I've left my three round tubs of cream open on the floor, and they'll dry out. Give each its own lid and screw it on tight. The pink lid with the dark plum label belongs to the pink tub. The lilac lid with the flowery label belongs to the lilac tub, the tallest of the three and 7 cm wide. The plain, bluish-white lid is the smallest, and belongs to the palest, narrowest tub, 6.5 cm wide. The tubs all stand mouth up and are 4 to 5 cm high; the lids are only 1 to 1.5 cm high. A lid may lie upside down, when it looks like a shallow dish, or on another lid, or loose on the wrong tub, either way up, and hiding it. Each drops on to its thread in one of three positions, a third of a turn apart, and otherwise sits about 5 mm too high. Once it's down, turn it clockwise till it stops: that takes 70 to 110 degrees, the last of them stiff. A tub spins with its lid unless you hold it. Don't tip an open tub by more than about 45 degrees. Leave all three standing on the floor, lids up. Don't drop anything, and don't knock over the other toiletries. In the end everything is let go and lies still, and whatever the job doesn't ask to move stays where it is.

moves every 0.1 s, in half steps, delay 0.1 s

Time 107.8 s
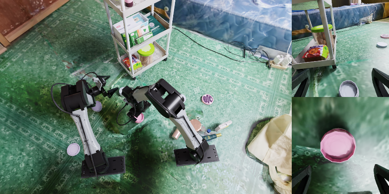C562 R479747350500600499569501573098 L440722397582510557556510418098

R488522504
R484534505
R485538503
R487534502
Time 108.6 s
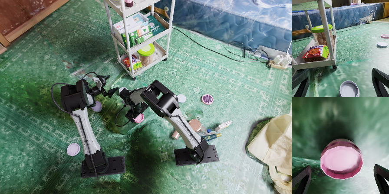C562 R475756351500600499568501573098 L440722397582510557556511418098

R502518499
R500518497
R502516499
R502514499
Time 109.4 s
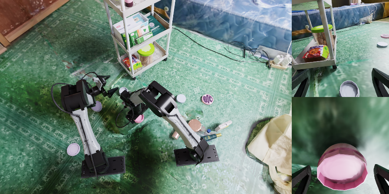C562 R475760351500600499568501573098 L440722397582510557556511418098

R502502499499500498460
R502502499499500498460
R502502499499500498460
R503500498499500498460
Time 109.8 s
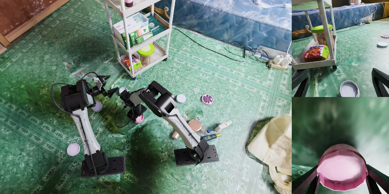C562 R475760351500600499569501573071 L440722397582510557556511418098

R503500498499500498460
R503500498499500498460
R503474498
R503446498
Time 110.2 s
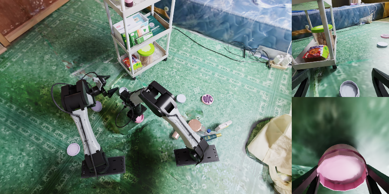C562 R475760351500600499569501573071 L440722397582510557556511418098

R498418501 L509500499500502500500
R488390511506500505490 L519500496500506500500
R476368522511500512490 L528500494499508498500
R475392523511500512490 L522498496499506498500
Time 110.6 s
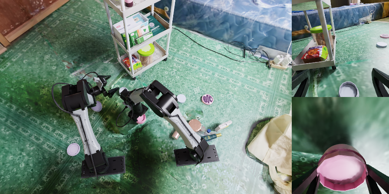C562 R478753349505600494569500573071 L441722397583510556555511417098

R492404530506508515490 L536498491496510498500
R515410531501514514490 L551498488496512498500
R518422524498514514490 L546498489496512498500
R532426541498524521490 L550496484493512497500
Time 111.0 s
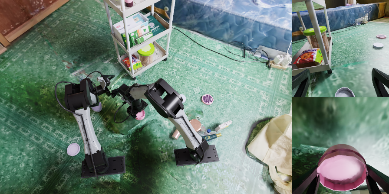C562 R478743351503600496570501571071 L448722396585509551550511414098

R546436543494530526490 L549494482492512496500
R548446532493528525490 L543494481492512496500
R558450525489530525490 L551494478490514497500
R560450518488530528490 L554492473490514497500
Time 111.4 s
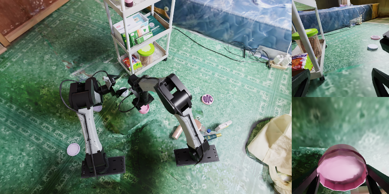C562 R485737359495600494579508560071 L456723395588510546545510411098

R547452513490526527490 L547490476492512496500
R552448517492528530490 L550484474493514497500
R553446518493530532490 L552480472493514497500
R543452511494524529490 L543480474493512497500
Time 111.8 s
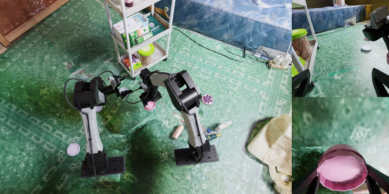C562 R495733363485598490587518547071 L464724392591511539539507408098

R549450514495528531490 L547474473495514496500
R553448508497530534490 L552470472495516496500
R544450506497524530490 L541470475495514496500
R547446508499528533490 L548468470495516496500
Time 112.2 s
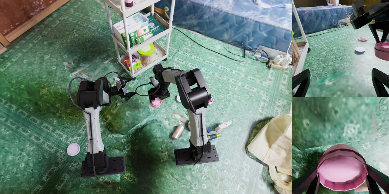C562 R505730366473596491590529532071 L473725389594511532532505405098

R551446505499530536490 L551466465495516496500
R542450500499524530490 L540466471495514496500
R542450507502526530490 L547464466495516496500
R542450507506526533490 L550462464493516497500
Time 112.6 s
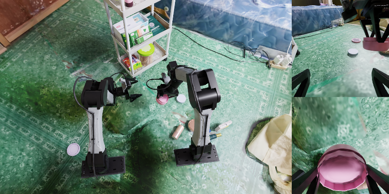C562 R515726368462592494591538517071 L481725385596511526525503403098

R525458514507520527490 L562462455492520496500
R508466524510514520490 L565462453492522496500
R488472518509506516490 L541466465495516496500
R481476521508504514490 L534464468498514497500
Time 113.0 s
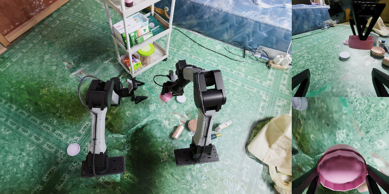C562 R520724372455589501589545509071 L491724380598512516516500401098

R482480526508502511490 L531466471498512497500
R479482530509502509490 L533466471498512497500
R480486527507500510490 L530470481503512498500
R480490520506500508490 L523474494508508497500
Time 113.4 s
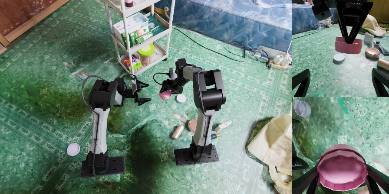C562 R519723375454589505589545509071 L496724376599512511511499401098

R485490516506500508490 L517476503513506498500
R485488516503500508490 L516478508513504498500
R487486512503500508490 L511484505510504497500
R489486508503500508490 L509492506509502499500
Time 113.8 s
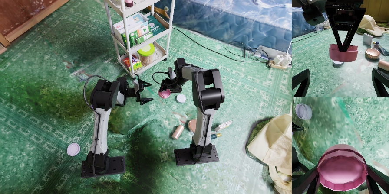C562 R518724378454588507589546509071 L499722377599510509508504400098

R488486504503498508490 L509502506509502499500
R490486503503498508490 L512508506510502500500
R490486503503498508490 L510508503506502501500
R490486503503498508490 L504504502
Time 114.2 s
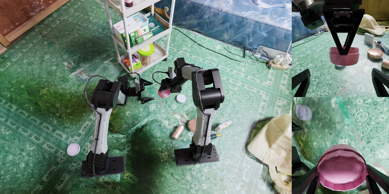C562 R518724378454588507589546508071 L501722378599509508507510401098

R490486503503498508490
R490486503503498508490
R490486503503498508490
R492488503502498506490 L500504500
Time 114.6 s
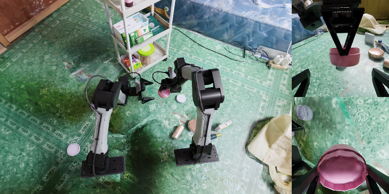C562 R518724378453588507588546509071 L502722378599509508507512401098

R494488502
R497490502
R498492504
R498492504
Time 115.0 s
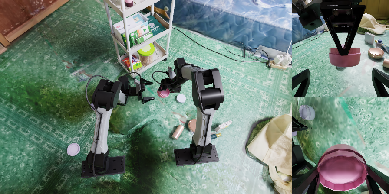C562 R517723378451587507587548509071 L502722378599509508506512401098

R498492504
R498492504
R500492503
R500492503
R500494500
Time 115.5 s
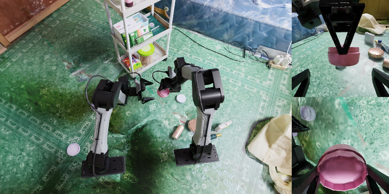C562 R517723378451587507587548509071 L502722378599509508507511401098

R500494500
R500496500
R500496500
R500496500
R500496500
R500496500
R500496500
R500496500
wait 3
L509504499498498501500
L519508499
L535514497497496502500
L545516497496494501500
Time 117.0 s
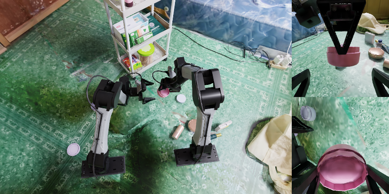C562 R517723378451587507587548509071 L503723378599510508507511401098

L533508501496494501500
L528508504494492499500
L523504508497492500500
L525506507496494501500
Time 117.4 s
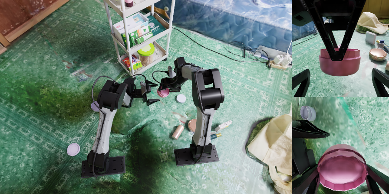C562 R517723378451587507587548509071 L510726377599511509508510401098

L525502504497498500500
L521498505
L518500504502500499500
L512500503
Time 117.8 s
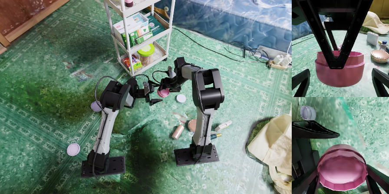C562 R517723378451587507587548509071 L514727377599511510509509401098

L515498504503502498500
L515496504
L511496502
L507496500
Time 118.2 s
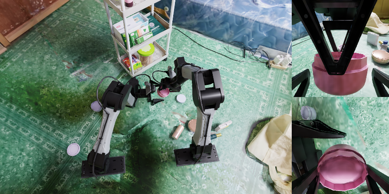C562 R517723378451587507587548509071 L516727377599511509508510401098

L503496500
L501496502
L501496502
L501496502
L501494502
L501496502
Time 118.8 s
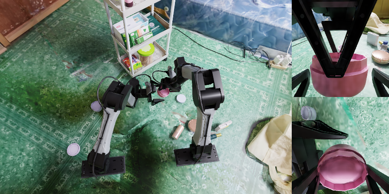C562 R517723378451587507587548509071 L516727377599510509508510401098

hold
hold
hold
L501498502502502499460
L500498500502502499460
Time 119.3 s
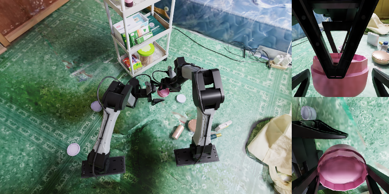C562 R517723378451587507587548509071 L517727378599510509508510401088

L500498500500502500460
L499500498500502500460
L499498498500502500460
L499498498500502500460
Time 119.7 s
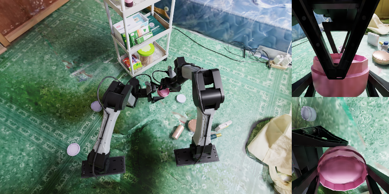C562 R517722379451587507587548509071 L517727378599510509508511401073

R500500497500500500528
R500500497500500500528
R503496498500500500523
R506498495
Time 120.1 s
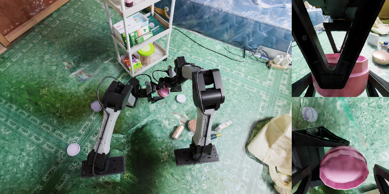C562 R517721379450586508587549510098 L517727378599510509508510401073

R520482493
R531464495
R555460507504498492500
R581468520509498489500
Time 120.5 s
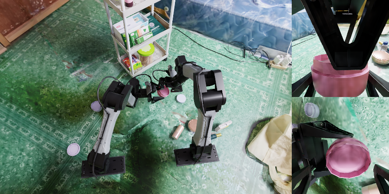C562 R517717376450587505586549510098 L517727378599510509508510401073

R572490517507498490500
R577522514505494484500
R580542511505492479500
R597556514504490475500
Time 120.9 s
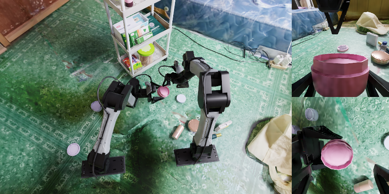C562 R526712379452587509587547514098 L517727377599510508507510401073

R580556509501494477500
R581568503495492476500
R585574498495490476500
R602582498494488475500
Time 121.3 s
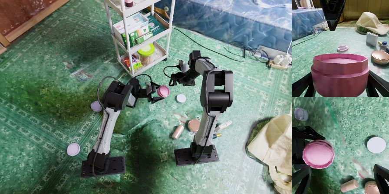C562 R536714382458590512590539521098 L517727377599510508507510401073

R584572493494492477500
R583570492494490477500
R586570489492488476500
R601578489491488474500
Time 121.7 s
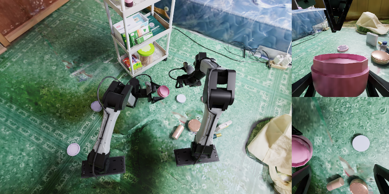C562 R547720382465593511591532526098 L517727377599510508507510401073

R584570486490490480500
R582570480489488481500
R585570478490486480500
R597578474486486478500
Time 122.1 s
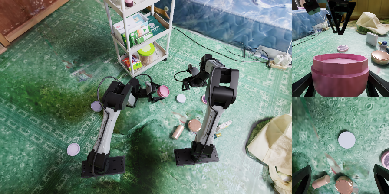C562 R558725382471595509592525531098 L517727377599510508507510401073

R579570473487490482500
R578570468486488481500
R582570463484486482500
R594578459483484480500
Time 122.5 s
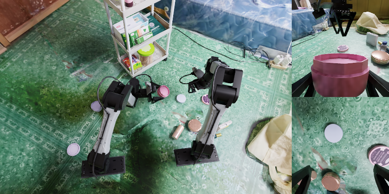C562 R568730381477597507591519537098 L517727377599510508507510401073

R576570462484488485500
R576568458484486485500
R579568455484484485500
R591576449481484484500
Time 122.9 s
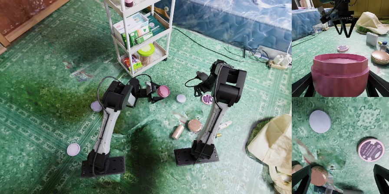C562 R578735378483598503589515542098 L517727377599510508507510401073

R572570450481488487500
R568570454482488486500
R565568460484486485500
R559564462483490487500
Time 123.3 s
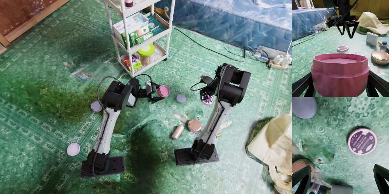C562 R588740374488599499587511548098 L517727377599510508507510401073

R547564476486494488500
R534558493491498487500
R523552494491500491500
R517552490490502493500
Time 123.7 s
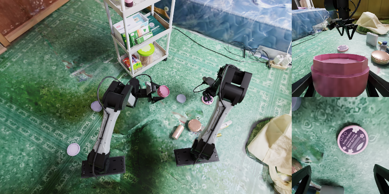C562 R594744376493600500586506551098 L517727377599510508507510401073

R516552491490504493500
R516554491491504491500
R513552491490506493500
R508550484488504494500
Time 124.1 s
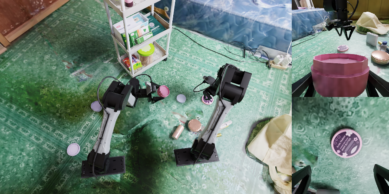C562 R595745379495600503586503551098 L517727377599510508507510401073

R507550485488506494500
R508550487488506494500
R507552490490506493500
R507550485489506495500
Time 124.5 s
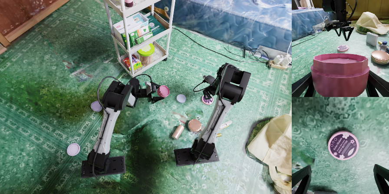C562 R596746381496600504586501551098 L517727377599510508507510401073

R505548479488506497500
R505546476488506497500
R504546475488506497500
R504546475488506497500
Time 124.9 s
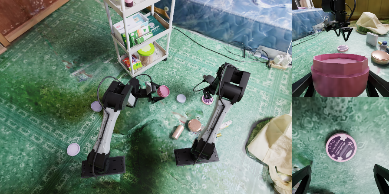C562 R597747382497600505586500551098 L517727377599510508507510401073

R503546473486506498500
R503546473486506498500
R503546473486506498500
R503546473486506498500
R503546473486506498500
R503546473485506496500
R501540474488506497500
